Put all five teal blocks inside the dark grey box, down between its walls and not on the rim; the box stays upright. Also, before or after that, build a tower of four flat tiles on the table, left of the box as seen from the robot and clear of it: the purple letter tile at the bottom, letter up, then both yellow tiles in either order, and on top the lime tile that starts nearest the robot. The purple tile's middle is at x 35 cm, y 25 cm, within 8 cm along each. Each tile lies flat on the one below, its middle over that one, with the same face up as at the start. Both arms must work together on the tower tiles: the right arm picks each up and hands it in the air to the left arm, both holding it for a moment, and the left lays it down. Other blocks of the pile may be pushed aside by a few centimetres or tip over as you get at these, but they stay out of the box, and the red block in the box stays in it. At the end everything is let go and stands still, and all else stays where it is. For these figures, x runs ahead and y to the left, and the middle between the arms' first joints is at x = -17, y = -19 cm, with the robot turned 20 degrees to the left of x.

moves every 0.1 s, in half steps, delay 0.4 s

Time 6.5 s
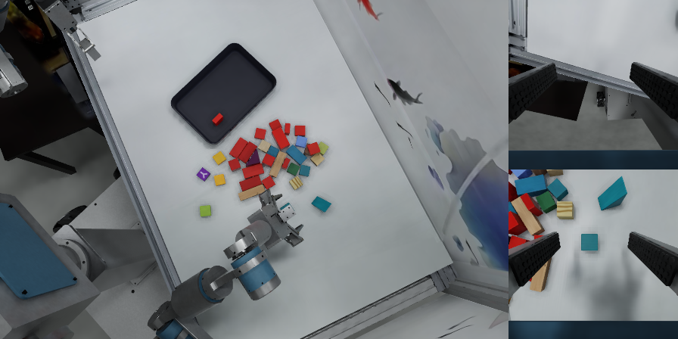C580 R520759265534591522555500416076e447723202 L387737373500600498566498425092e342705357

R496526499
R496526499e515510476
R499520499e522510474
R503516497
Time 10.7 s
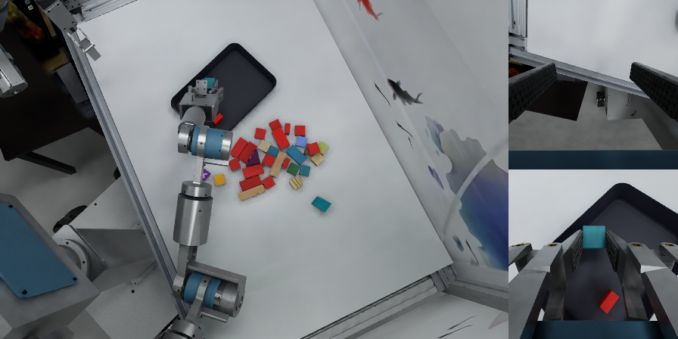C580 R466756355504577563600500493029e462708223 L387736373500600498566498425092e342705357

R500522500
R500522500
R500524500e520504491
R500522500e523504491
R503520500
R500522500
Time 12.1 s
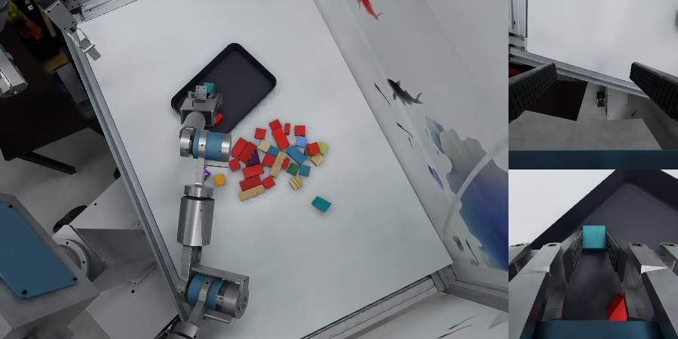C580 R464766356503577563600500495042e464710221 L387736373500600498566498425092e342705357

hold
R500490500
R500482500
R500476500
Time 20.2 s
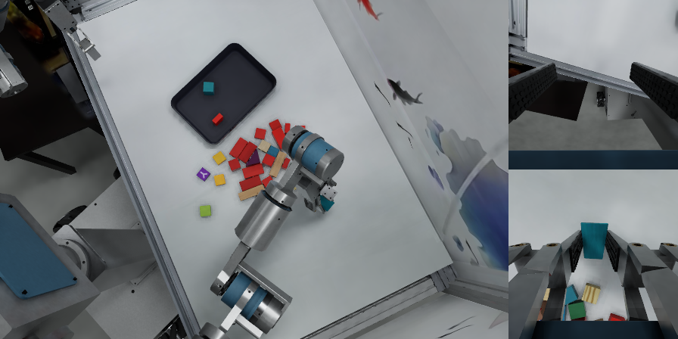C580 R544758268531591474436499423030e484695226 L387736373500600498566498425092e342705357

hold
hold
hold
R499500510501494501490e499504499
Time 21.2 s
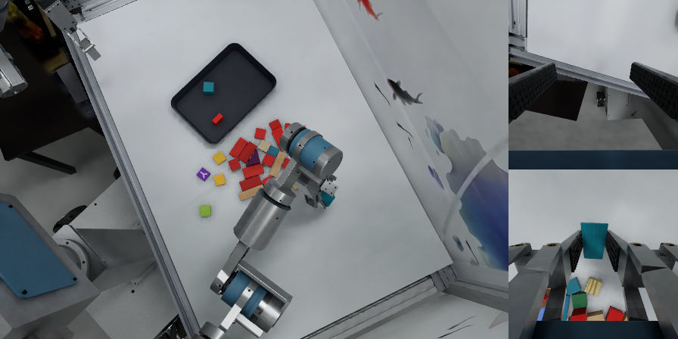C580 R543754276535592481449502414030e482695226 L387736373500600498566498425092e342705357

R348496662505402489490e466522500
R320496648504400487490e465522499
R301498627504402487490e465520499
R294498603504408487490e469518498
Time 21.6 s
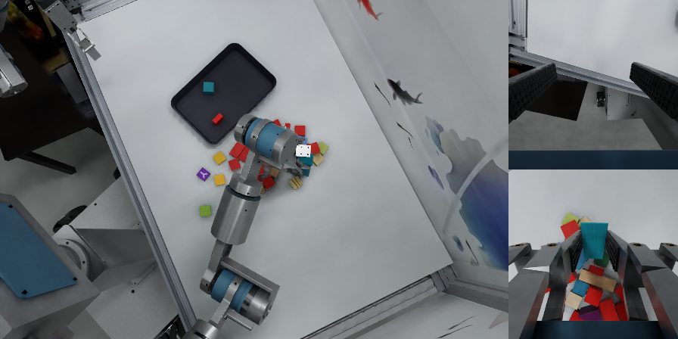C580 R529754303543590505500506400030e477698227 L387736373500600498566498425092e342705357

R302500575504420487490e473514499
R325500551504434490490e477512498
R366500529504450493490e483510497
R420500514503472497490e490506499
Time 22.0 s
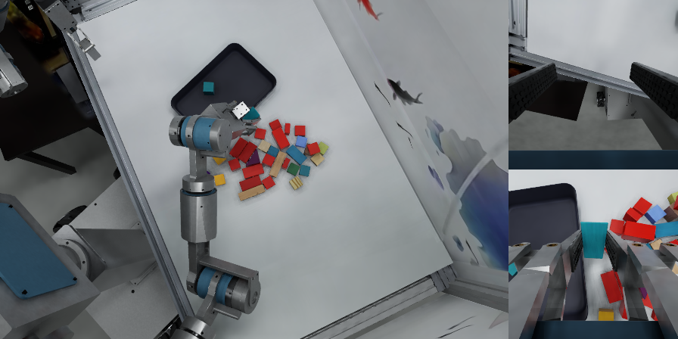C580 R491753333535585538568505427030e470702226 L387736373500600498566498425092e342705357

R469500503500490500490e497502500
R494500500
hold
hold
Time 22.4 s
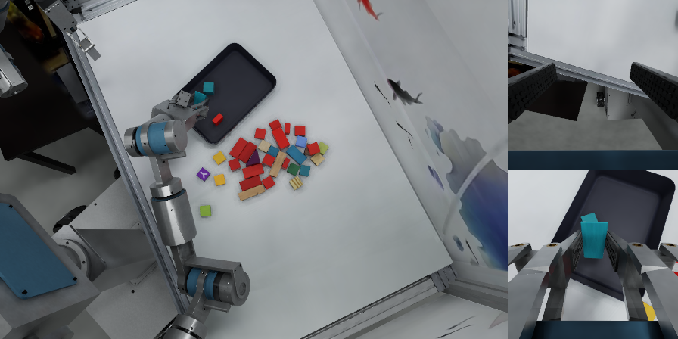C580 R458752343521582553593500463030e466705226 L387736373500600498566498425092e342705357

hold
R500510500
R500520500
R500524500
R500524500
R500524500
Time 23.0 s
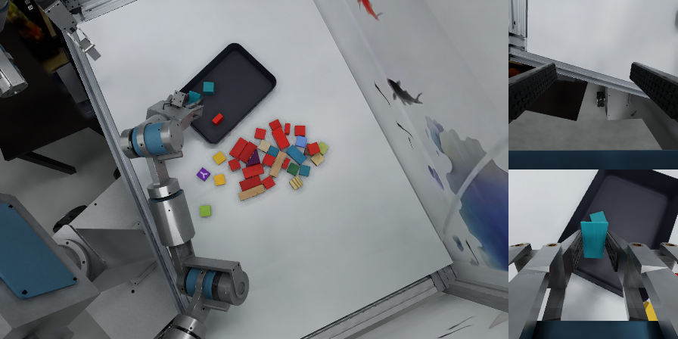C580 R456753343519582554594500466030e465705226 L387736373500600498566498425092e342705357

R500524500
R500522500
R500522500
R500524500
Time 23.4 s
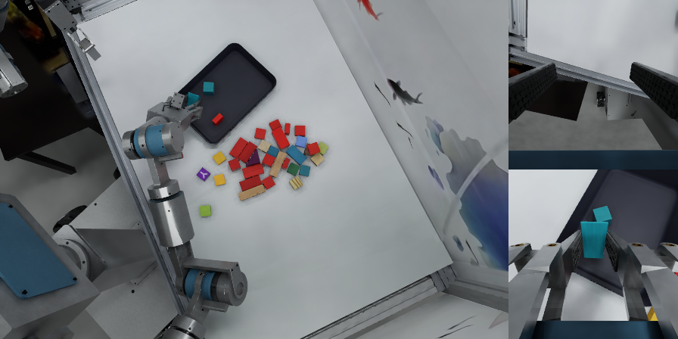C580 R454758343518582554594501467030e464706225 L387736373500600498566498425092e342705357

R500524500
R500514500
R500510500
R500510500
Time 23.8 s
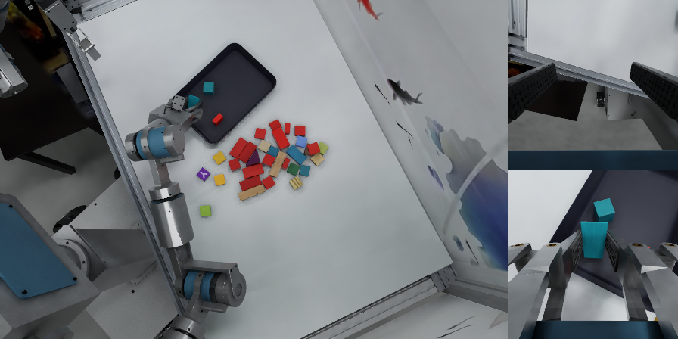C580 R454762343518582554594501467030e464708224 L387736373500600498566498425092e342705357

R501508499500500500518
R501502499500500500518
R500500500500500500517
R500500500500500500505
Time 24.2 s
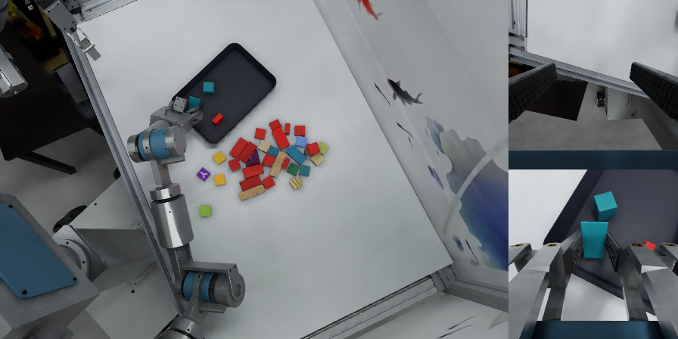C580 R454765343518582554594501467030e463708223 L387736373500600498566498425092e342705357

hold
hold
hold
R500492500
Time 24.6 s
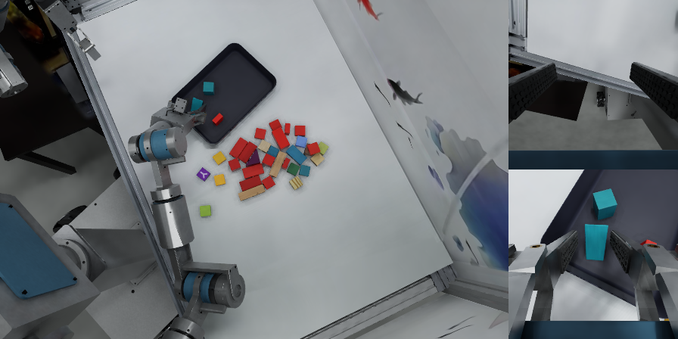C580 R454766343518582554594501467046e463709223 L387736373500600498566498425092e342705357

R500482500
R500478500
R500478500
R500478500
R500478500
R501478501500500500511
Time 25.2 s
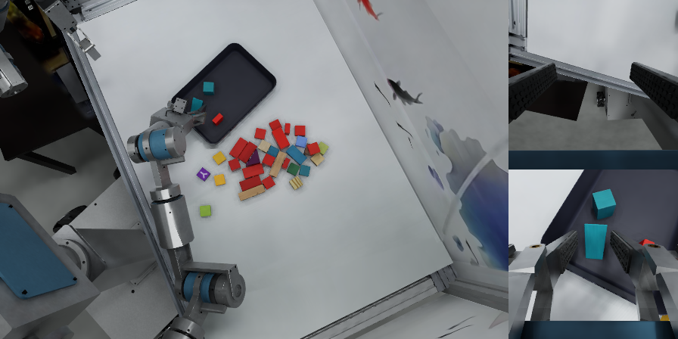C580 R455764343519582554594500467046e464708223 L387736373500600498566498425092e342705357

R499476501500500500511
R500486500500500500507
hold
hold
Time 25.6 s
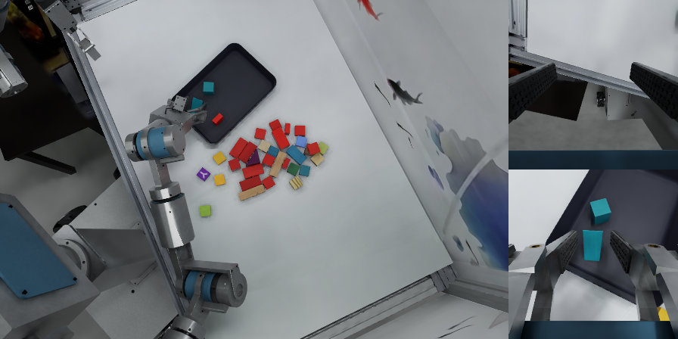C580 R456760342519582553594500466049e464707224 L387736373500600498566498425092e342705357

hold
R507500498500504503500e500500500
R532500492500518508500e506498500
R565500485499534516500e511492503
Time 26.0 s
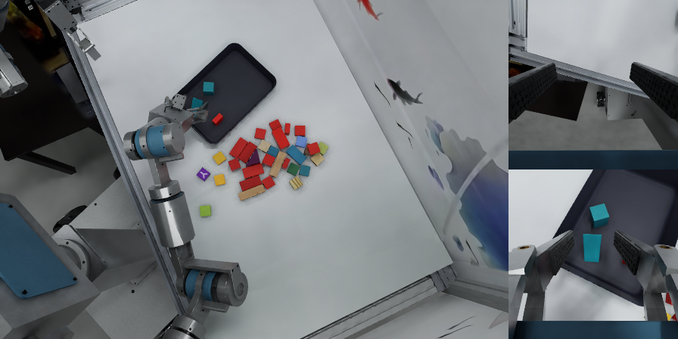C580 R456758343519582554594500466055e465706225 L387736373500600498566498425092e342705357

R592500475496548521500e517488505
R611500463496562527500e524484507
R618498453496570533500e527482507
R618498445495576534500e530480507
R611498438496580535500e531476505
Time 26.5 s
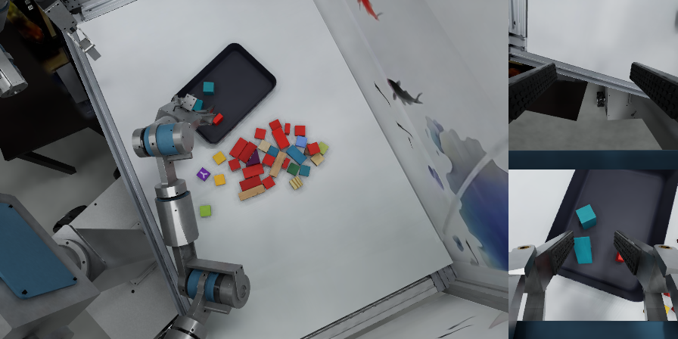C580 R466757340521585548584510446056e467705225 L387736373500600498566498425092e342705357

R599496432496578535500e533478504
R584496431495576534500e533476504
R567494437493570533500e530476504
R553492443495562528500e525478502
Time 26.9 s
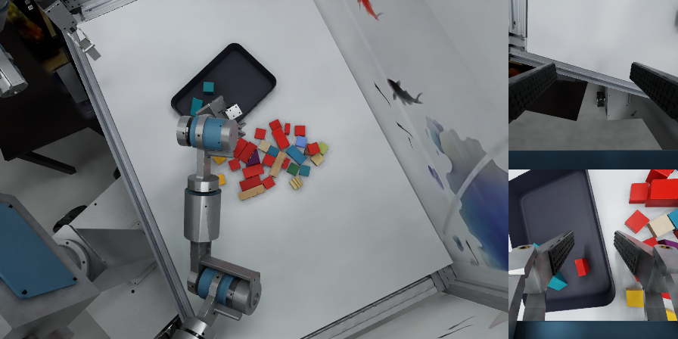C580 R488757330522591535544523413055e472702226 L387736373500600498566498425092e342705357

R538492453496552524500e523484500
R524492464496536518500e517488500
R512494479499520510500e508492500
R506498491500508503500e503498500
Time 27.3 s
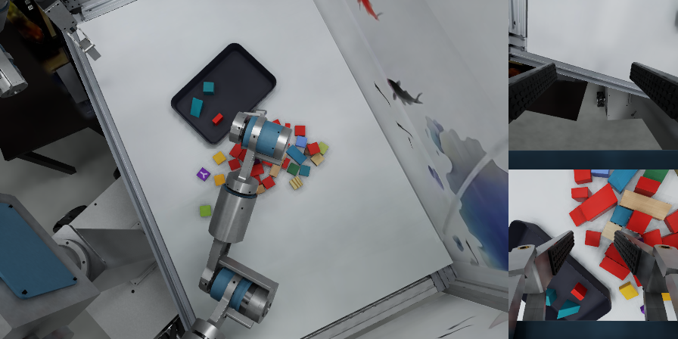C580 R505756315512597520479522405056e478697227 L387736373500600498566498425092e342705357

hold
hold
hold
hold
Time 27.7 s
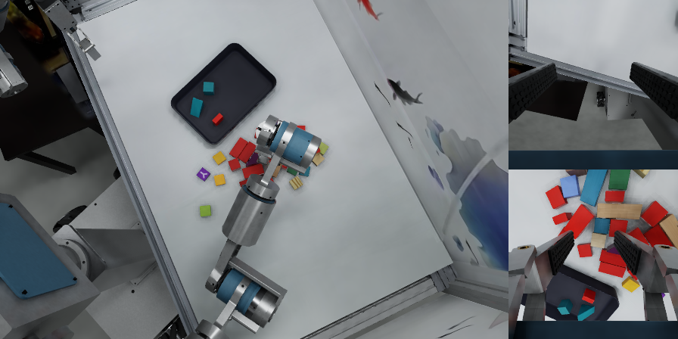C580 R509755310507598517462518409056e481695227 L387736373500600498566498425092e342705357

R503510497500506500480
R503518494500510500480
R501514496500506500487
R501512496500506500480
R500516494500508500480
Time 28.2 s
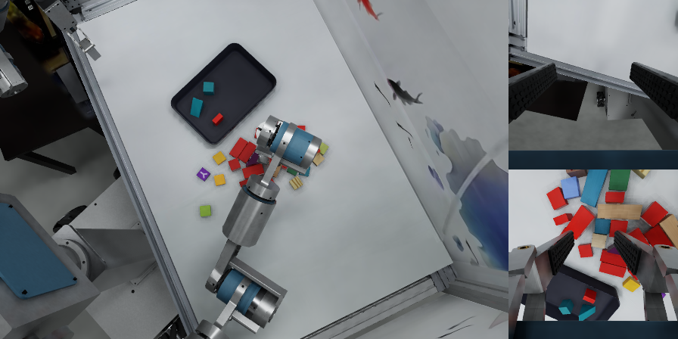C580 R509755310507598517460518410052e481695227 L387736373500600498566498425092e342705357

R500514494500506500488
R501512496500504500492
R503514497500504500492
R501514499
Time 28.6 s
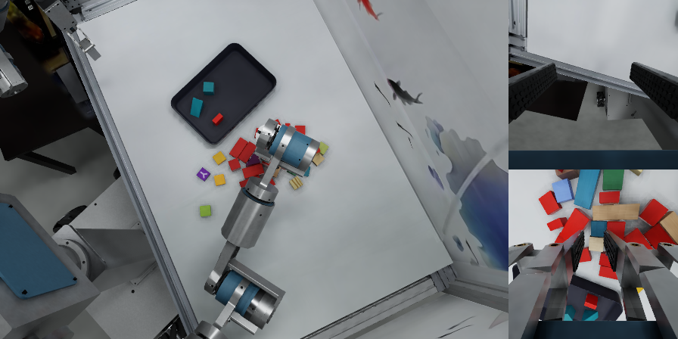C580 R509759309508598516454518413014e480697226 L387736373500600498566498425092e342705357

R501508499500502500505
R501508499500502500505
R500510500500502500505
R500510500500500500505
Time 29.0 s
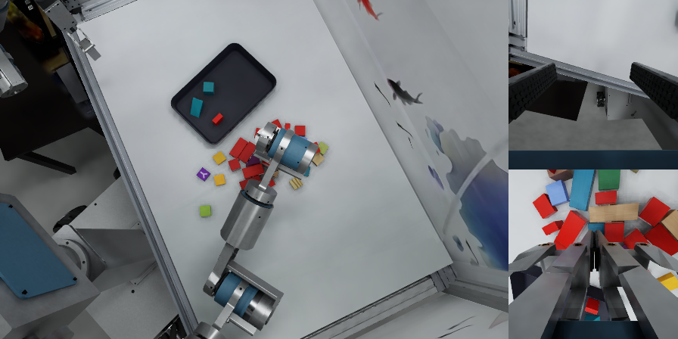C580 R509761308508598516452518414000e479699225 L387736373500600498566498425092e342705357

R500510500500500500505
R500508500500500500505
R500506500500500500505
R500506500500500500505
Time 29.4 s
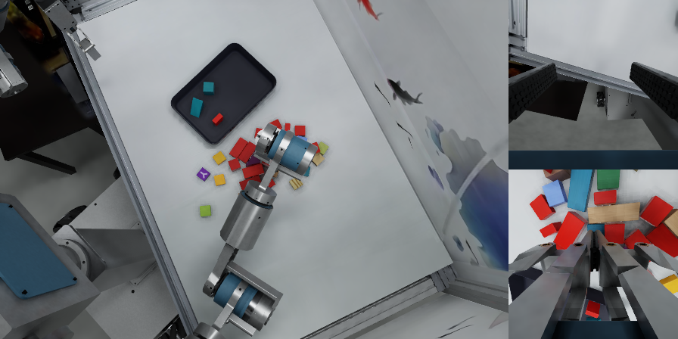C580 R510763308508598516451518415000e479699224 L387736373500600498566498425092e342705357

R500506500500500500505
R500504500500500500505
R500504500500500500505
R500506500500500500505
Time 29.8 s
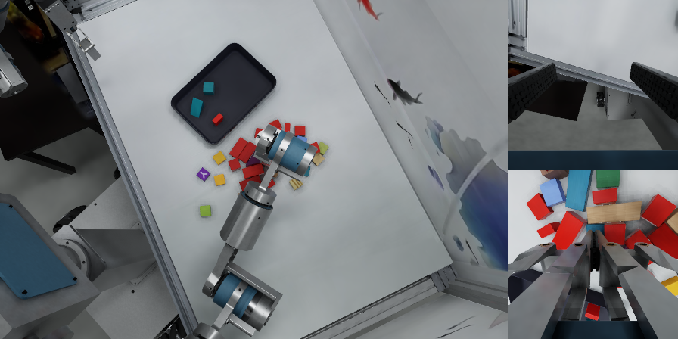C580 R510764308508598516451518415000e479700224 L387736373500600498566498425092e342705357

R500504500500500500505
R499502499500500500518
R499502499500500500518
R500504497500500500533
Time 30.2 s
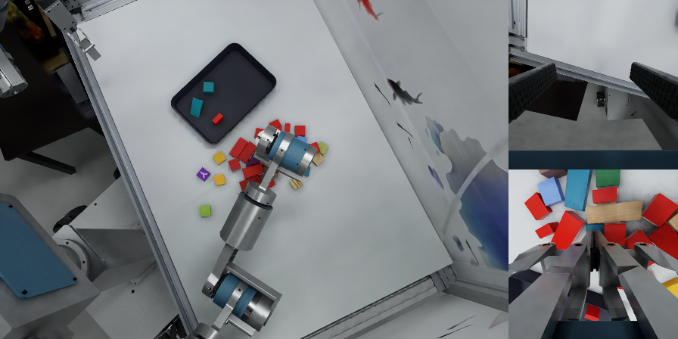C580 R509765308508598516451518415000e479700224 L387736373500600498566498425092e342705357

R500504497500500500524
R499504499500500500515
R500504500500500500524
R500504500500500500522
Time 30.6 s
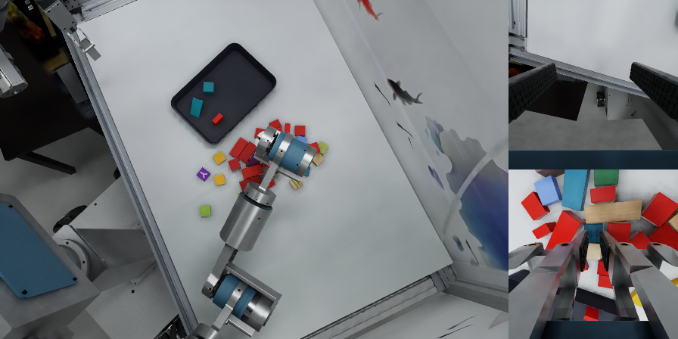C580 R509766308508598516451518415021e478700224 L387736373500600498566498425092e342705357

R499504499500500500514
hold
hold
hold
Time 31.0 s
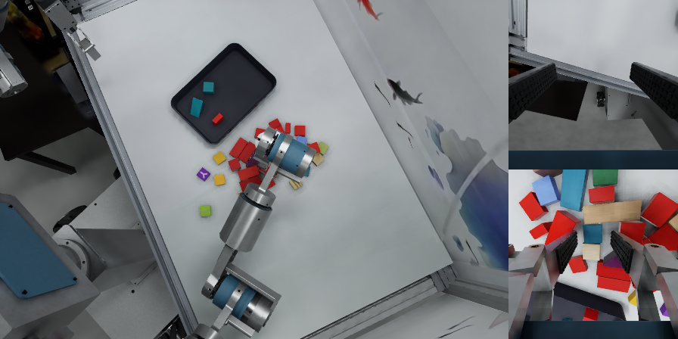C580 R509767308508598516450518415058e478701223 L387736373500600498566498425092e342705357

hold
hold
hold
hold
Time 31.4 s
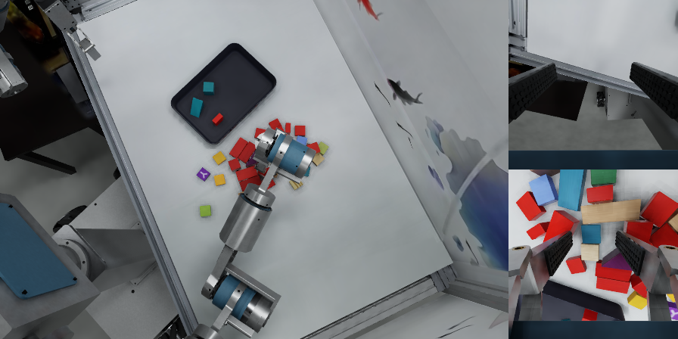C580 R509767307508598516450518415060e478701223 L387736373500600498566498425092e342705357

R501500501500500500508
R501500504500500500508
R501500504500500500505
R500500506500500500508
R500500506500500500507
R501500504500500500505
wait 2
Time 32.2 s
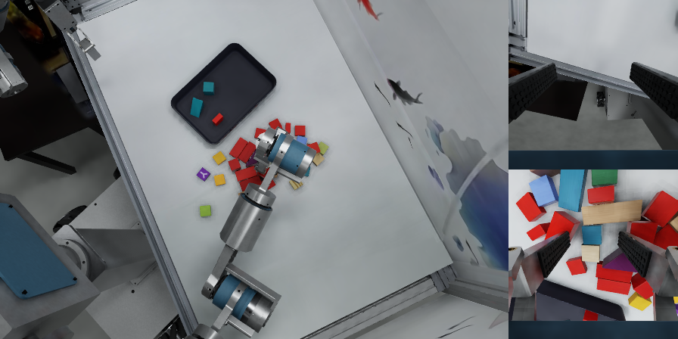C580 R510768308508598516450517415068e478701223 L387736373500600498566498425092e342705357

hold
hold
hold
hold
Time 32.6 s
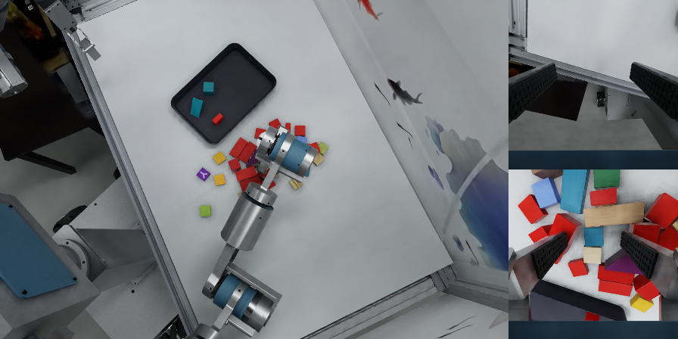C580 R510768308508598516450517415072e479700224 L387736373500600498566498425092e342705357

R500492500500500500493
R497484500500500500493
R494484494500500500473
R494486489500500500478
R494498489500500500479
R496506493500500500492
R496506496500500500495
R499506499
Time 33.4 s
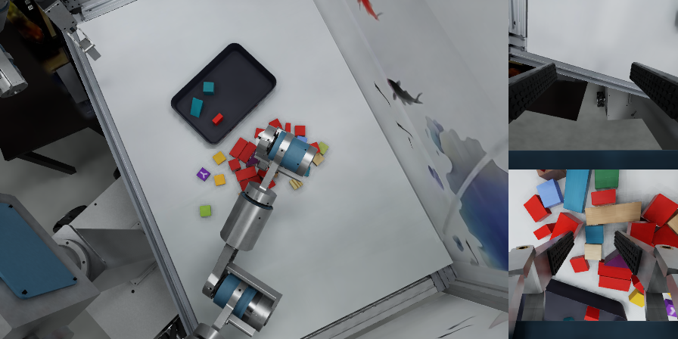C580 R509764307508598516451518415042e479700224 L387736373500600498566498425092e342705357

R500508500
R499510499
R499508499
R501506499
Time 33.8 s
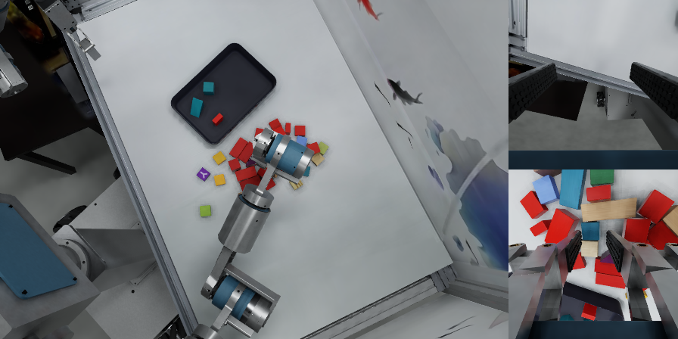C580 R508765307508598516451518415035e478702223 L387736373500600498566498425092e342705357

R501504501
R501504501
R500504503
R500502503
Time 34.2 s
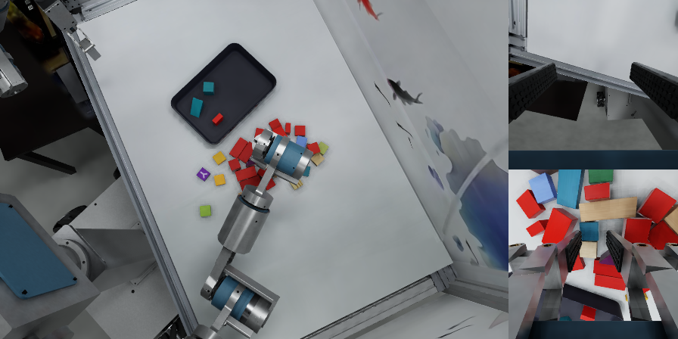C580 R508767307508598516451518415035e478702223 L387736373500600498566498425092e342705357

R503502503500500500506
R503502503500500500506
R501500504500500500505
R501500504
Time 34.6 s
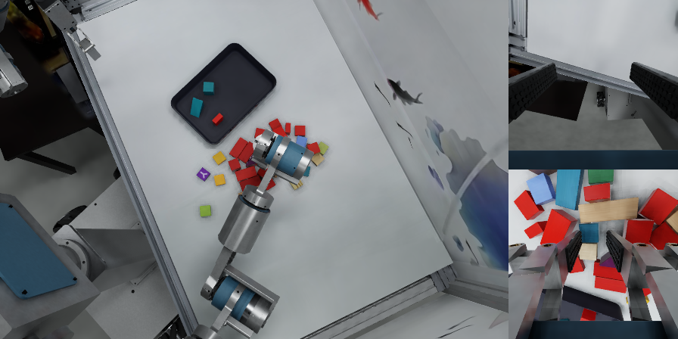C580 R508768307508598516450518415035e478702223 L387736373500600498566498425092e342705357

hold
R503502503500500500505
R501502504500500500505
R501500504
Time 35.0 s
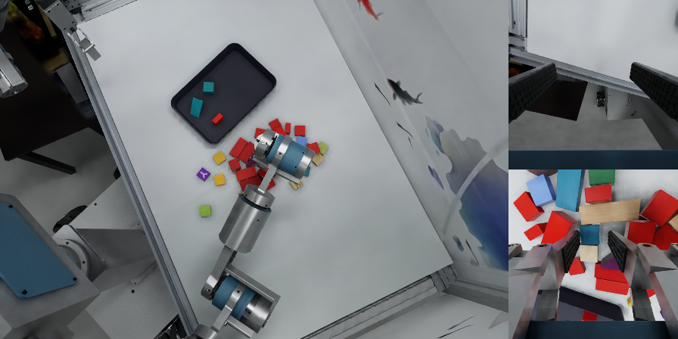C580 R509768307508598516450518415039e478702223 L387736373500600498566498425092e342705357

R503500503
R503502503
hold
hold
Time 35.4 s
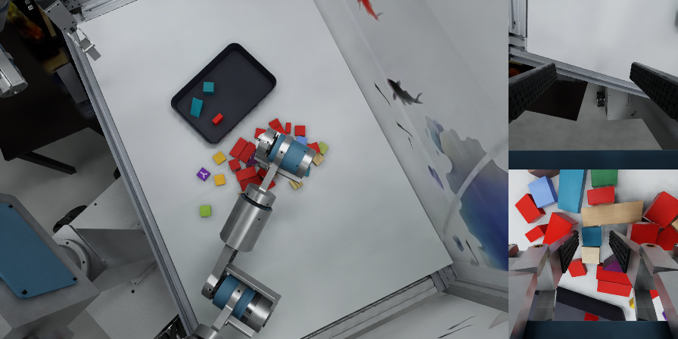C580 R510769308508598516450518415043e478701223 L387736373500600498566498425092e342705357

hold
hold
hold
hold
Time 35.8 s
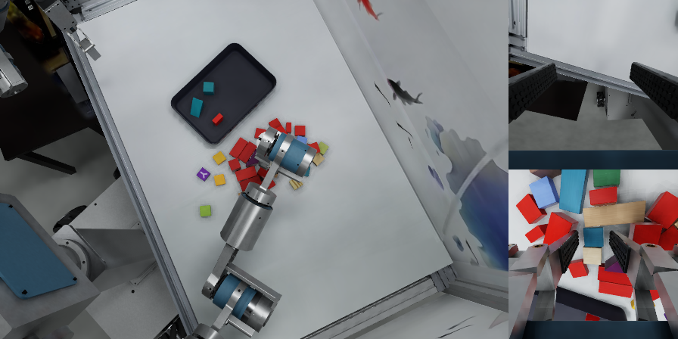C580 R510769308508598516450518415043e478701223 L387736373500600498566498425092e342705357

R499502499500500500495
R499504496500500500495
R500506497
R500508500
R500506500500500500462
R499502499500500500462
R499498501500500500475
R500502500500500500484
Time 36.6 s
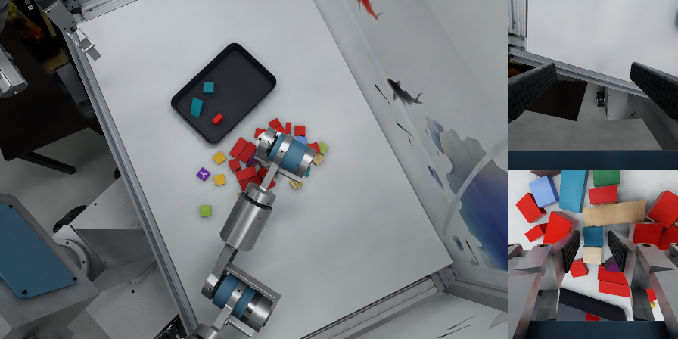C580 R510769308508598516450518415039e478701223 L387736373500600498566498425092e342705357

R500502497500500500487
R500502497499500501487
R499502499499500501487
R499492499
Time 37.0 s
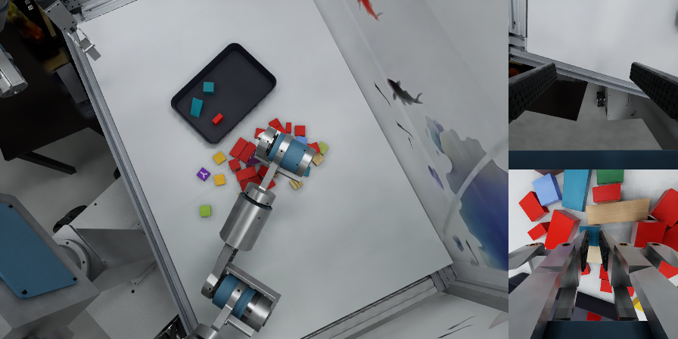C580 R510769309509598517450519415014e478701224 L387736373500600498566498425092e342705357

R499480499
R499476499500500500489
R500474500
R500474500
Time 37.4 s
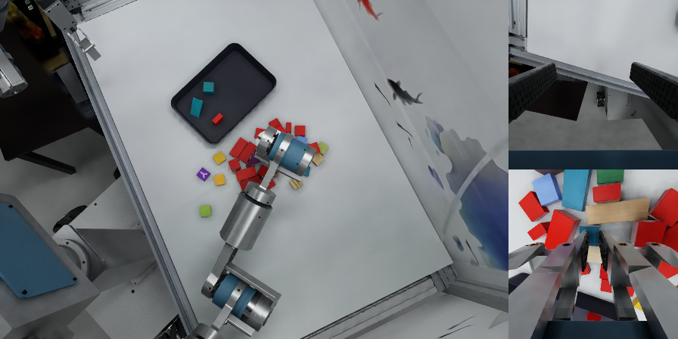C580 R510768309508598516450518415013e478700224 L387736373500600498566498425092e342705357

R500474500
R500474500
R500474500
R500474500
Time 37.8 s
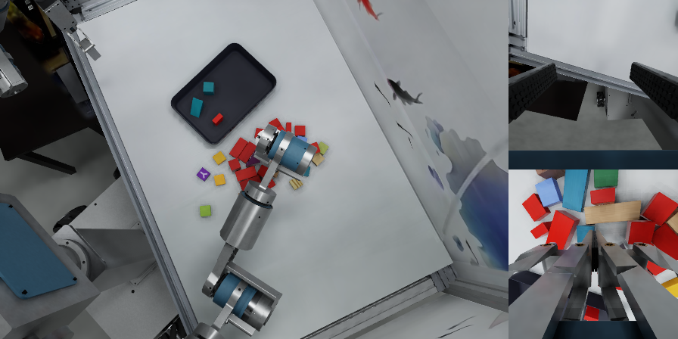C580 R510764308508599515450517415000e479699225 L387736373500600498566498425092e342705357

R500474500
R500486500
hold
hold
